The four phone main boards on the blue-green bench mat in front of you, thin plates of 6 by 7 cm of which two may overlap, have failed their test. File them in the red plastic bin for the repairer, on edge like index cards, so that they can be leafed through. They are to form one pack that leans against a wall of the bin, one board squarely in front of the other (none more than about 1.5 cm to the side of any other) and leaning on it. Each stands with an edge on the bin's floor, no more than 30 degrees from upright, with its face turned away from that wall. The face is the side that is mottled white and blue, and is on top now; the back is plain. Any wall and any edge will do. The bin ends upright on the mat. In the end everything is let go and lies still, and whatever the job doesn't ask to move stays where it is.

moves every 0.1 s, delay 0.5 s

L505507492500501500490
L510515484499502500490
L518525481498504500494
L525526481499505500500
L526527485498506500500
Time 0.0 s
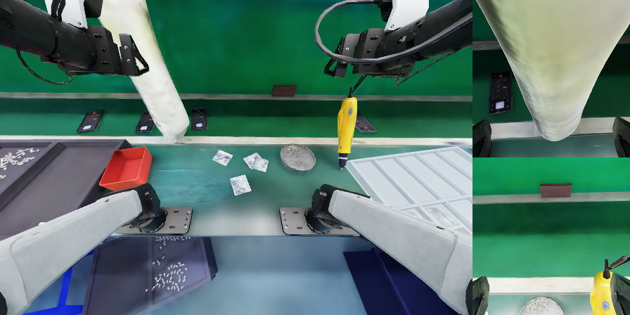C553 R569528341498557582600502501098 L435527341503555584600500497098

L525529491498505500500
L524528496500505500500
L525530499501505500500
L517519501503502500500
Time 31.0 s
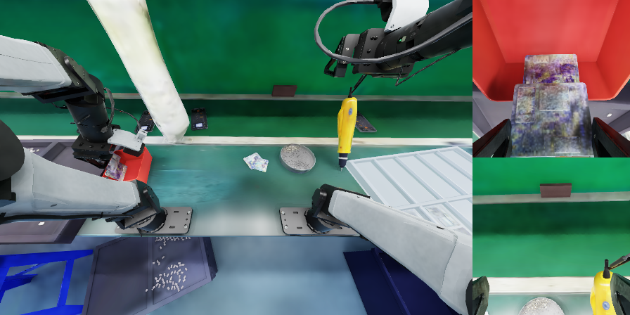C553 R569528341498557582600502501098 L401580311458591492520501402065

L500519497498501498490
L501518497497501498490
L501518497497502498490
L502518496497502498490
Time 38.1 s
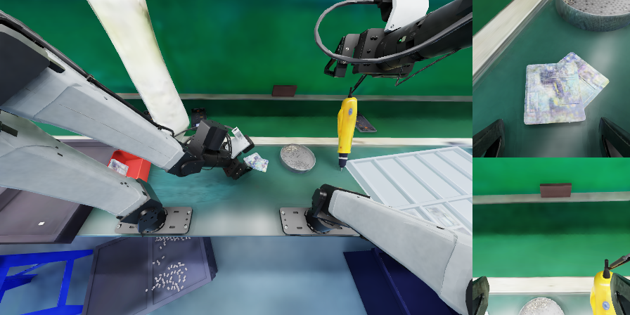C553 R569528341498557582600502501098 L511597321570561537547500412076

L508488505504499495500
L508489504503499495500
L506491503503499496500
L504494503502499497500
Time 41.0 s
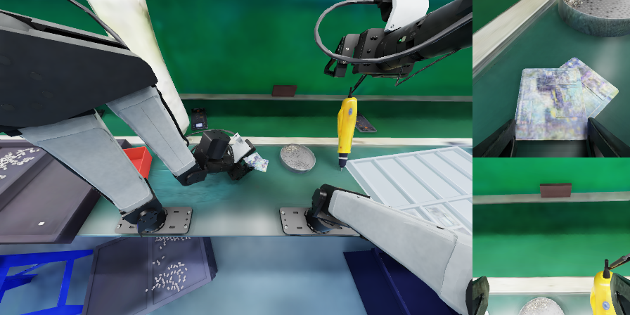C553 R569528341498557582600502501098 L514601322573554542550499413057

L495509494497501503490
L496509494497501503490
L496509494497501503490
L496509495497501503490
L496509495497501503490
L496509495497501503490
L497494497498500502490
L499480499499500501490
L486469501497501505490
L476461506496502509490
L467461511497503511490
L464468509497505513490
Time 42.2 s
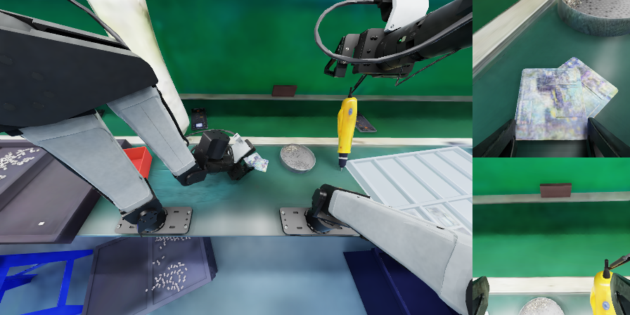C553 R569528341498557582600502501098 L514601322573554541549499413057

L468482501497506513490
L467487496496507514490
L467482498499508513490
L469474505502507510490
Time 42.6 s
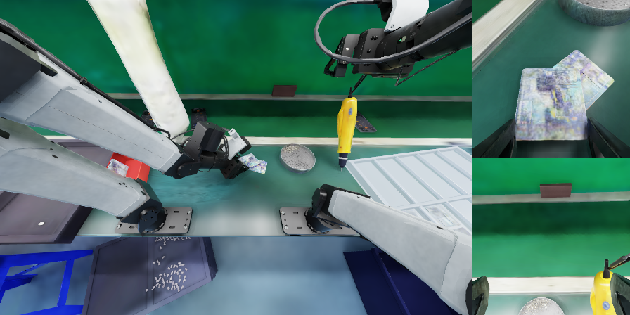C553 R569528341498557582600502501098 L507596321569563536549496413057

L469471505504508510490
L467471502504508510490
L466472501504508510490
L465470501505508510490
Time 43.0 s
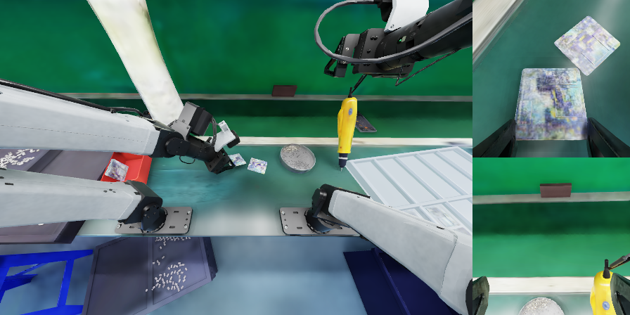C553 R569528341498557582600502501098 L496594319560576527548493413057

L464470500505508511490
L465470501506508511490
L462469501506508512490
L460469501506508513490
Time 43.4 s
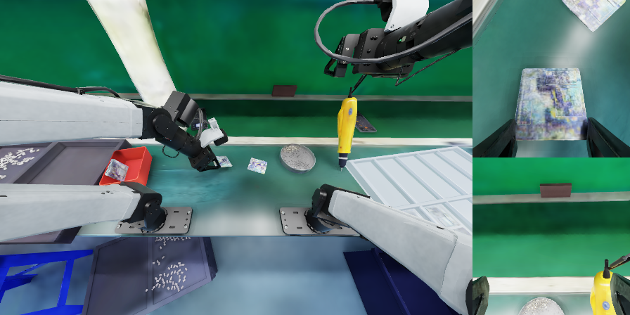C553 R569528341498557582600502501098 L483592317549585517546491412057

L459469502506508514490
L458469502506509515490
L456470502505509515490
L456471502505509516490
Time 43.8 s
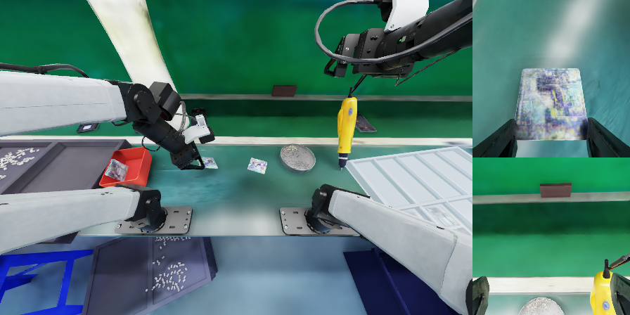C553 R569528341498557582600502501098 L470586313540591509544489411057

L454473502504509516490
L453474502503510517490
L452475504503510517490
L450478505503510518490
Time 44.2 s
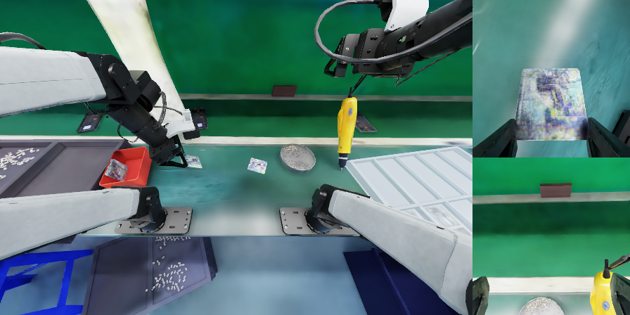C553 R569528341498557582600502501098 L460580311532594505542490410057

L447480505503510519490
L447481505503510519490
L445483506503511520490
L443486507503511521490
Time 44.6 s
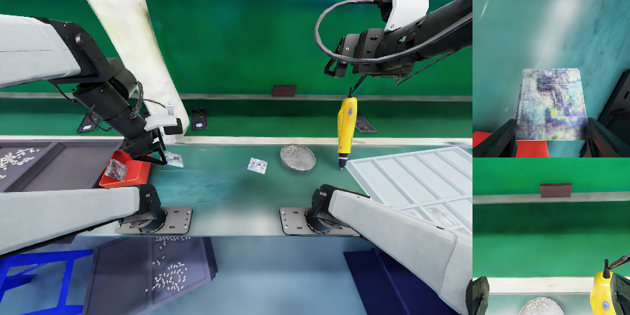C553 R569528341498557582600502501098 L447573309521598500540491409057

L444488508502510520490
L442490510503510521490
L442491513504510521490
L444491515505509521490
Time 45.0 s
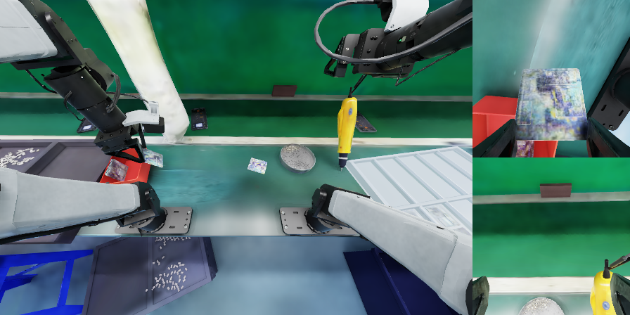C553 R569528341498557582600502501098 L434569308510599495536492407057

L451490516506509520490
L456490517506508518490
L460491516507506517490
L464492515506505515490
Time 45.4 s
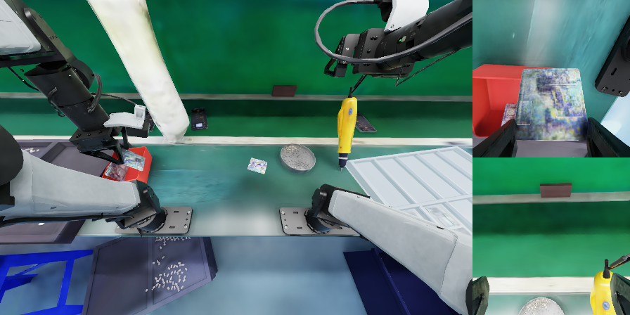C553 R569528341498557582600502501098 L421569306499599489531490406057

L467492515506504515490
L470492513506503514490
L471493512506503513490
L472493511505502512490
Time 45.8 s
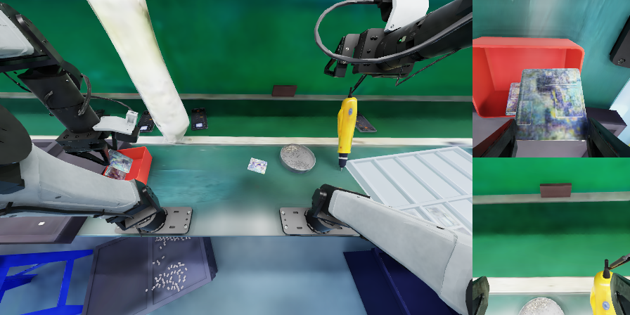C553 R569528341498557582600502501098 L412571306490599488526491404057

L473494510504502512490
L476494510504502512490
L478492510505502511490
L481491510505502510490
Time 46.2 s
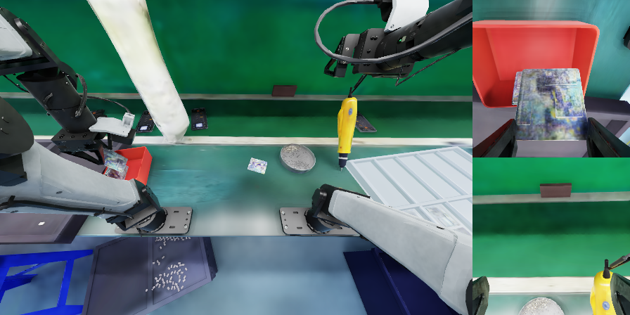C553 R569528341498557582600502501098 L407572308485598489524493403057

L482490510505501510490
L483490509505501510490
L483490509505501510490
L485490508505501509490
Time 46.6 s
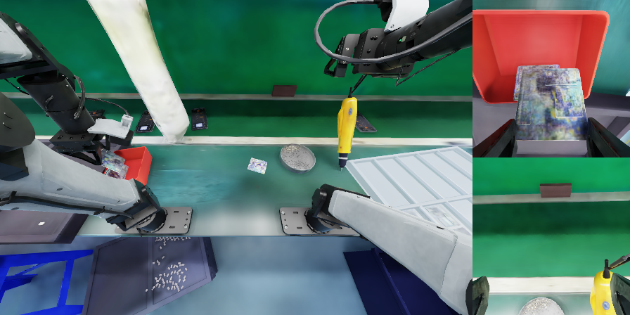C553 R569528341498557582600502501098 L405573308483598489523493403057

L489491507504500507490
L493492505504500504490
L496494503503500502490
L498495502
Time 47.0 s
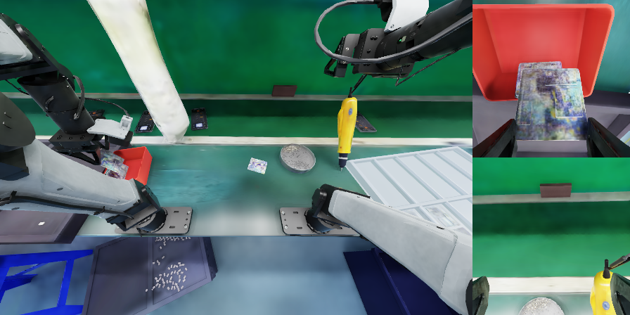C553 R569528341498557582600502501098 L403573309481598490522494403057

L500497501
hold
hold
hold
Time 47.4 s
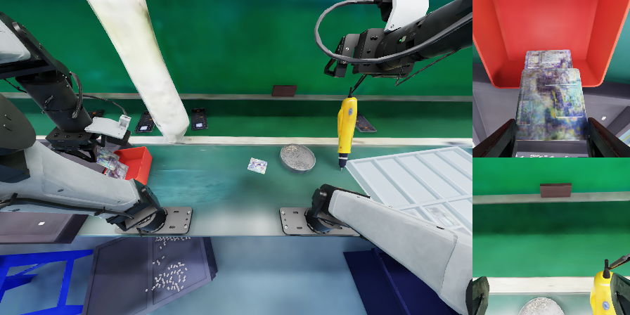C553 R569528341498557582600502501098 L400571310475597493522498402057

hold
L502513500499500502490
L504524500498500504490
L504525500498500504490
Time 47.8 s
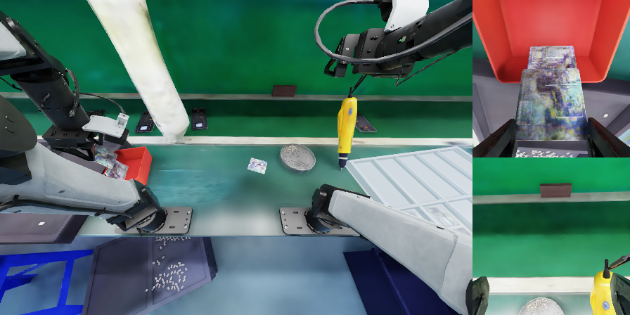C553 R569528341498557582600502501098 L400570310474596494522500402057

L503527501498499503490
L498524502500498503490
L498526501500498503490
L499524501
L499521501
L499519501
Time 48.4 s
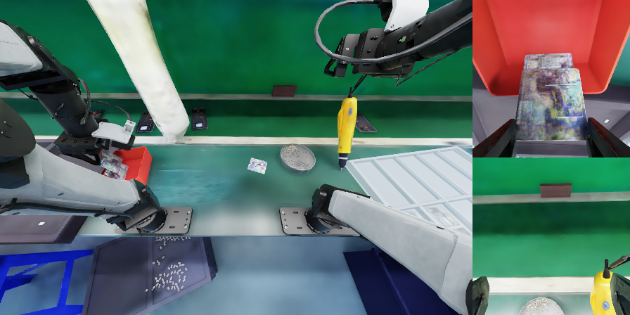C553 R569528341498557582600502501098 L401575310472596493521499402057

L500519500
L501519499
L501518499
L501517498
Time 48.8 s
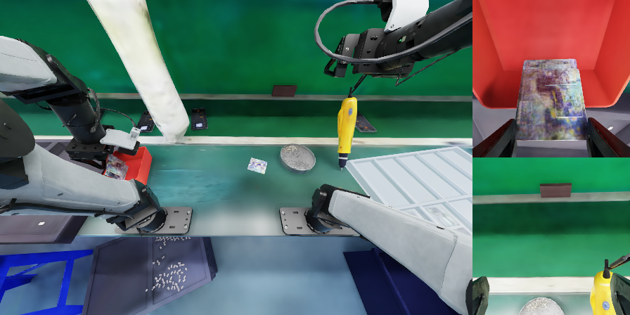C553 R569528341498557582600502501098 L400581310470595494521500402057

L501516498
L502514497
L502512497497500499490
L503511496497500499490
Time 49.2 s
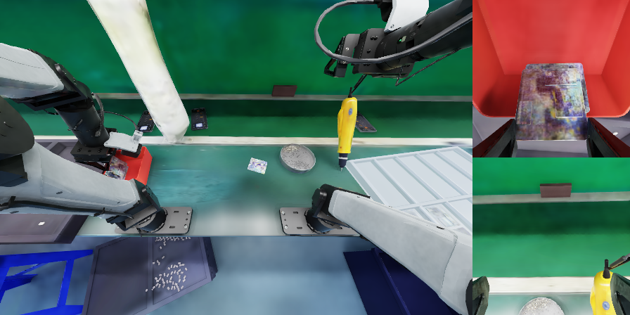C553 R569528341498557582600502501098 L400584311469595494521501402057

L503510496497500499490
L504510495497499499490
L504510495497499499490
L503508496497499499490
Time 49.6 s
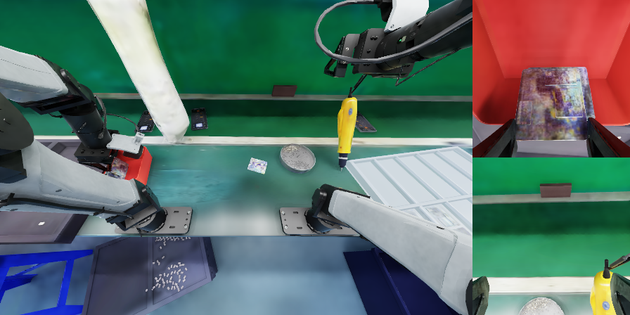C553 R569528341498557582600502501098 L399586311469595495521502402057

L502505498
hold
hold
hold
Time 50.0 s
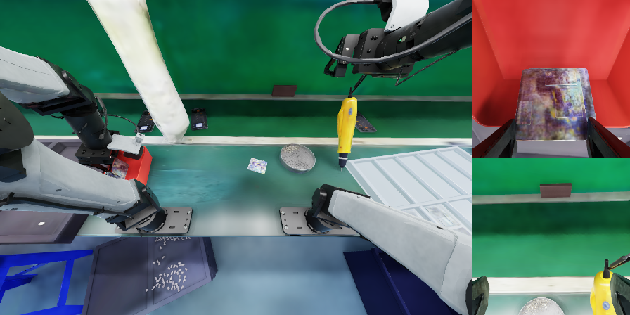C553 R569528341498557582600502501098 L399587311469595494521501402057

hold
hold
L500501500500500499514
L500501500500500499512
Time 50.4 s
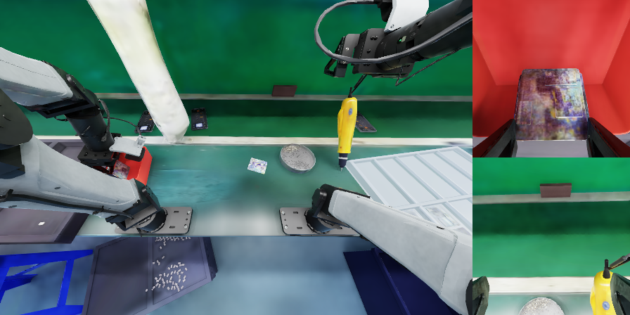C553 R569528341498557582600502501098 L400588310469595492522499402057

L500501500500501499510
hold
L500498500
L500498500
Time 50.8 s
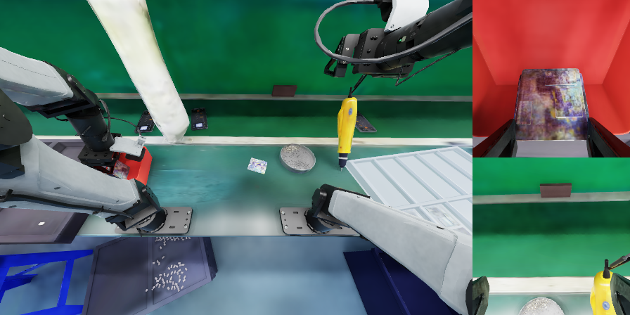C553 R569528341498557582600502501098 L400588310469595492522499403057

L504496501
L509494502
L512483503
L515472503
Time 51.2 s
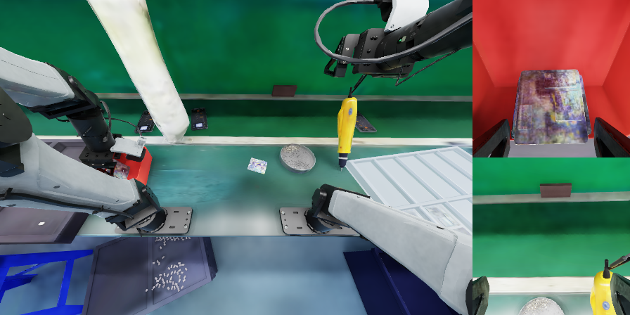C553 R569528341498557582600502501098 L400589310469595492522499403068

L523467501502500497500
L533468498502501493500
L536477493501501491500
L542484491500502487500
L545488492501502486500
L550489493502503484500
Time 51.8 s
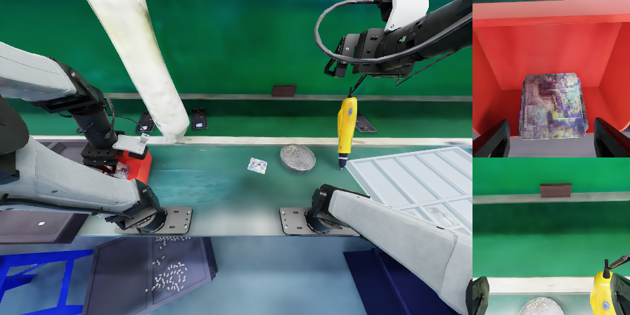C553 R569528341498557582600502501098 L403585311469595493520499402068

L538490495502502488500
L539493495501502487512
L542496496501502486512
L549497496502503483507
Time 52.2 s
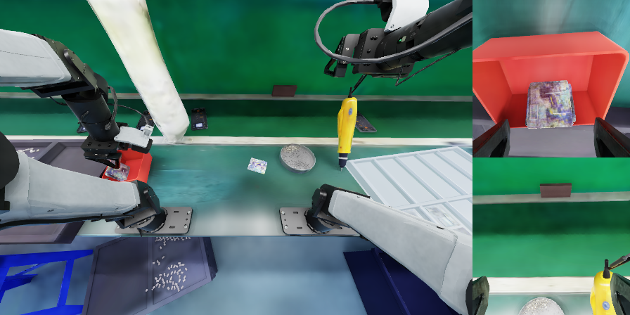C553 R569528341498557582600502501098 L413579311476597495515499401068

L538497495501501486500
L539501493500501485500
L543505493499502485500
L551507493499504483500
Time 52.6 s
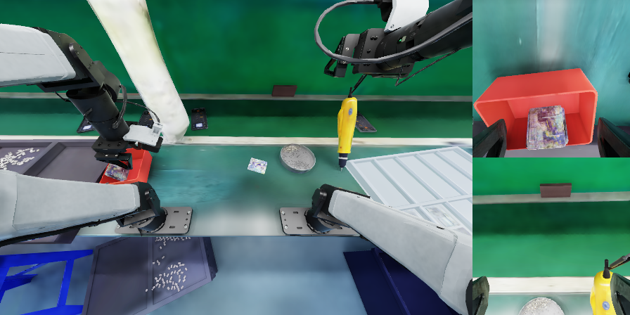C553 R569528341498557582600502501098 L425578310487599498509499400076

L552508499501504481500
L551509505502503481500
L550510511504503480500
L537506511504501485500
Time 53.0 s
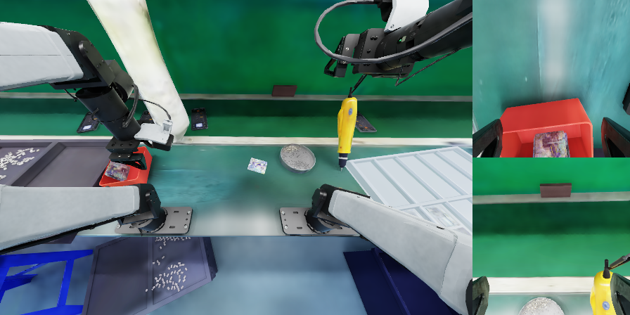C553 R569528341498557582600502501098 L436578310499600500504500400080

L538505512503501484500
L541505513503502483500
L549508514502505481500
L551508515501505480500
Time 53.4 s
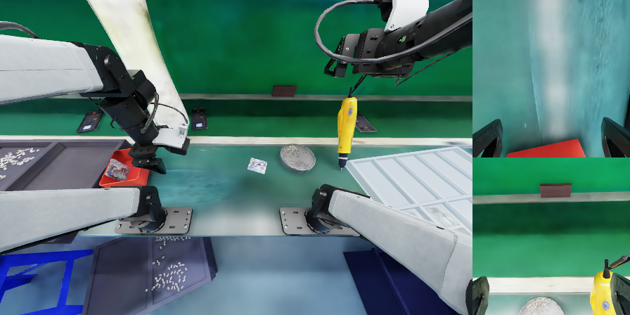C553 R569528341498557582600502501098 L451581309514599499495499400080

L553505517500505479500
L552503517500505478500
L553502517500505478500
L554500516500505477500
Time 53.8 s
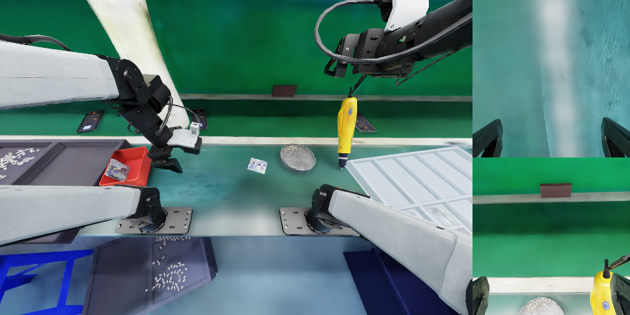C553 R569528341498557582600502501098 L460583311525597500492502400080

L553499515499506478500
L553498515498506478500
L554497516498506477500
L553493517499506477500
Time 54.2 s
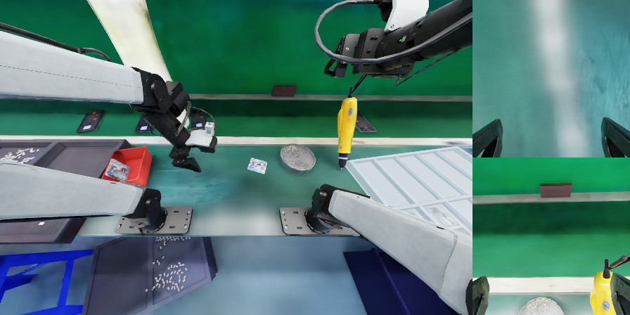C553 R569528341498557582600502501098 L475588315542591495484502401080

L553491517499506477500
L551490515498506478500
L546491513497505480500
L540491511497504482500
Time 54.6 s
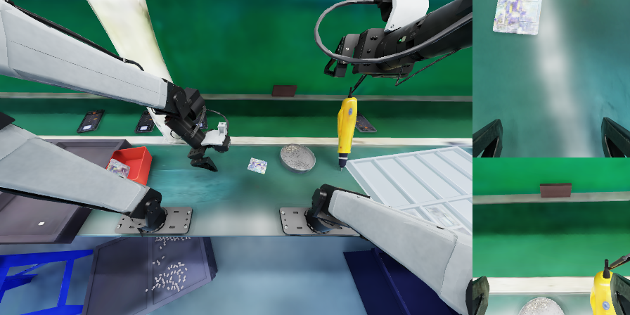C553 R569528341498557582600502501098 L488592317555583488477501403080

L533492507497503485500
L528493505497503488500
L524494503497503490500
L521495503497502491500
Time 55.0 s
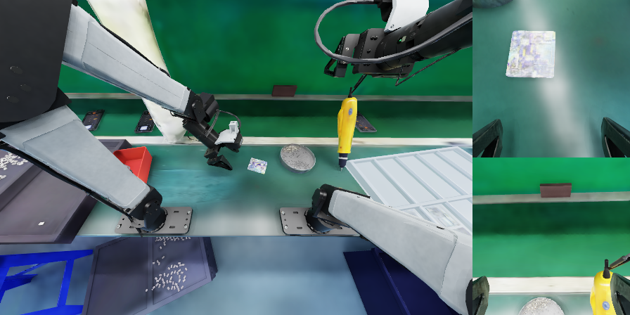C553 R569528341498557582600502501098 L501594320567572481471501404080

L518495502497502492500
L517495502497502492500
L517495502497502492500
L517495502497502492500
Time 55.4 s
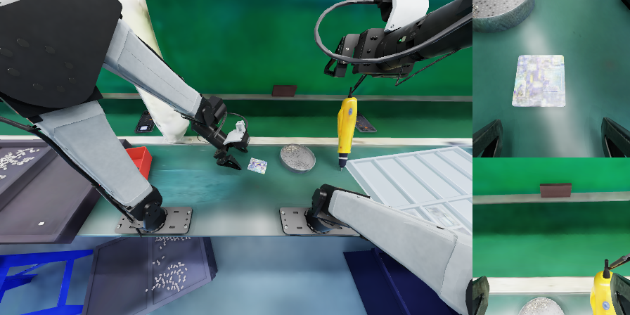C553 R569528341498557582600502501098 L509595321572565476469500405080

L514494502498502493500
L511493502499501494500
L509492502499501495500
L509492502499501495500
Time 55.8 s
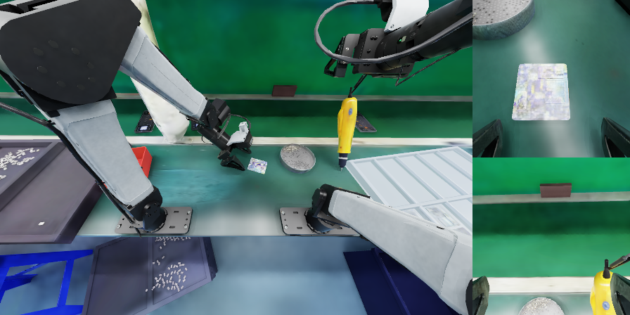C553 R569528341498557582600502501098 L512596320574562473468498405080

L508492501499501495500
L508492501499501495500
L507494501500501496500
L504496501
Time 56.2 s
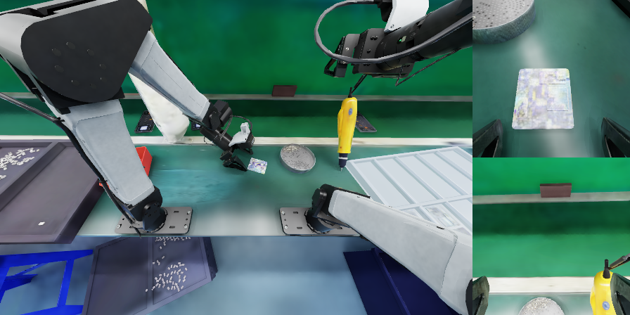C553 R569528341498557582600502501098 L514597320575560472467497406080

L502498501
hold
hold
hold
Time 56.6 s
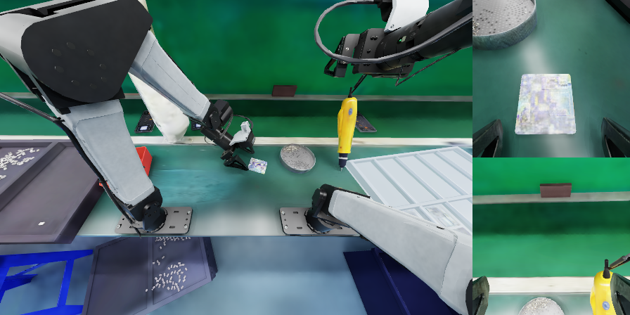C553 R569528341498557582600502501098 L515596321577558472467498406080

hold
L501508500500501502500
L503514500501501504500
L504518500502501505500
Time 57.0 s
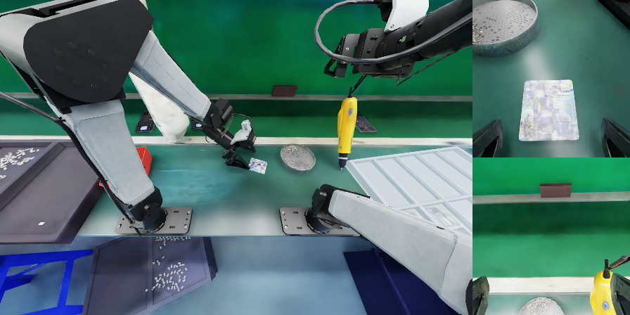C553 R569528341498557582600502501098 L516595321578556471466499406080

L504517501503501505500
L502512503504500504500
L499511505503499504500
L497511505503499503500
L496513504502499503500
L495514504502499503500
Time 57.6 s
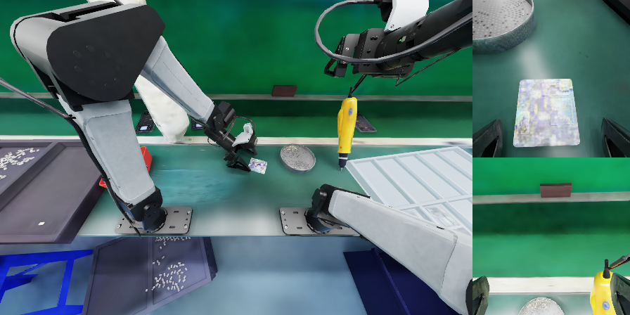C553 R569528341498557582600502501098 L517598320576557469465497407080

L494513504502499503500
L494512503502499503500
L493512501502499504500
L493511501501499504463
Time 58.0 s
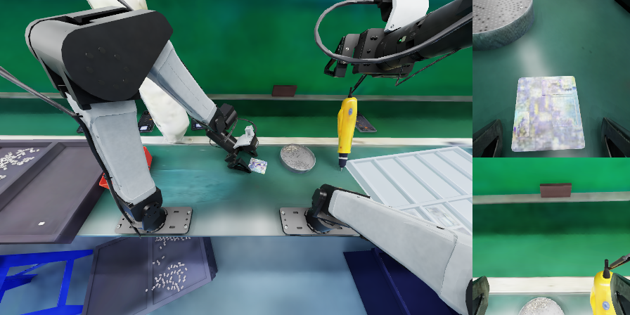C553 R569528341498557582600502501098 L518600320576558469464498407080

L492512500501499505463
L492511500500499505480
L492511500501499505486
L492511500501499505486
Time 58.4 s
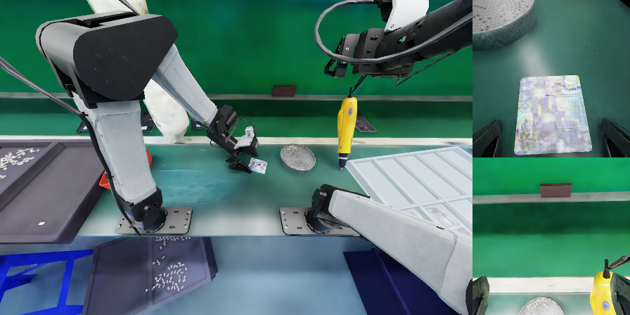C553 R569528341498557582600502501098 L519601321576557470463499407080

L492511500501499505486
L492510500500499505490
L493510499500499505490
L493510499500499505490
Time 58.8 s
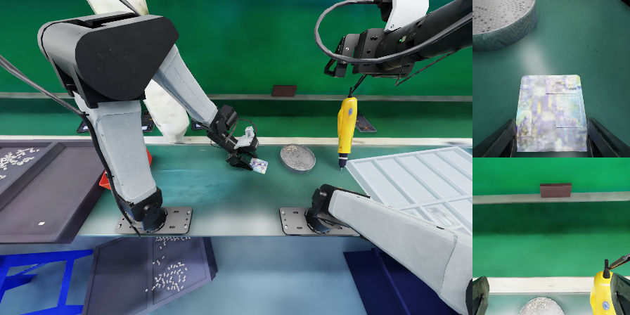C553 R569528341498557582600502501098 L519601321577557470463500407057

L493510499500499505490
L493510499500499505490
L493510499500499505490
L493510499500499505490
L493510499500499505490
L495495500500500503490
L498480500500500501490
L485468497501498505490
L472457496503496509490
L463456494505495510490
L459463490505495511490
L459476484502495512490
L457484481501495514490
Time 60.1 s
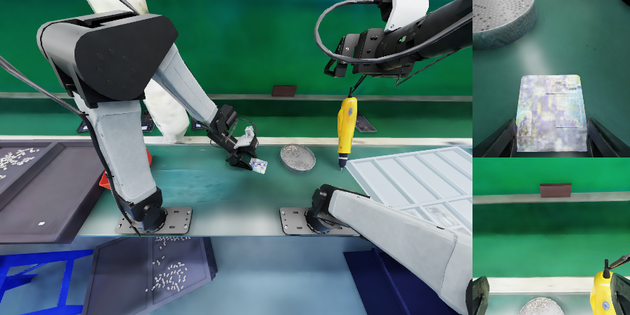C553 R569528341498557582600502501098 L518601321575558470463499407057

L457484481502495514490
L459483483503495513490
L459483483503495512490
L458483482502495513490
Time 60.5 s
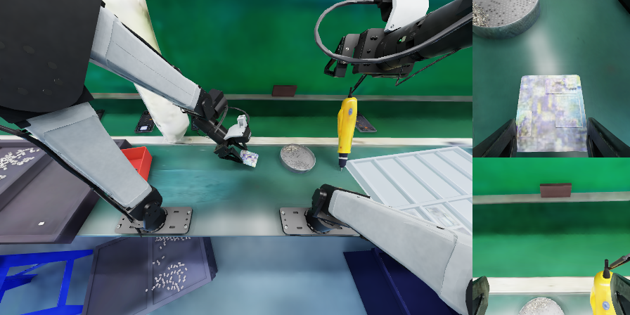C553 R569528341498557582600502501098 L507590322570568479470502405057

L460485481501495512490
L460483480501495513490
L459483479501495513490
L460483479501495513490
